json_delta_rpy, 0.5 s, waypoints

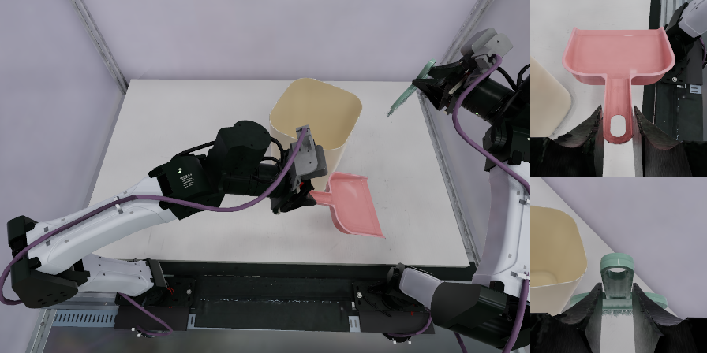R 347 -288 421, 78 62 -6, 59 -70 40, 24. L 136 -69 317, 11 -92 -38, -99 -11 -3, 26. Camera -122 13 835, 50 2 -87, 2 -100 -1

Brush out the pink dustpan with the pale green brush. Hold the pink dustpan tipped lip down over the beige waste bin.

{"right": {"position": {"x": -16.0, "y": 7.9, "z": -65.2}, "rotation": {"roll": -18.0, "pitch": 5.7, "yaw": -1.2}, "grip": 0.00}, "left": {"position": {"x": 9.9, "y": -29.6, "z": -68.9}, "rotation": {"roll": -0.7, "pitch": 0.4, "yaw": 8.7}, "grip": 0.00}}
